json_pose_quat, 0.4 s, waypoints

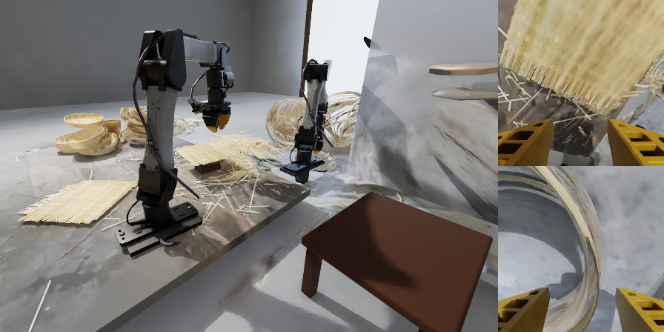R 123 -577 55, -1 1 -100, 72 -69 -1, 55. L 163 10 266, 0 0 -100, 44 -90 0, 44. Camera -520 437 458, 70 -59 -40, -65 -76 0
{"right": {"position": [0.123, -0.577, 0.055], "rotation": [0.006, -0.920, -0.392, 0.002], "gripper": 0.055}, "left": {"position": [0.163, 0.010, 0.266], "rotation": [0.000, -0.974, -0.225, -0.001], "gripper": 0.044}}

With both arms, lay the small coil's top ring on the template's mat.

{"right": {"position": [0.130, -0.578, 0.074], "rotation": [-0.004, -0.936, -0.353, 0.001], "gripper": 0.056}}
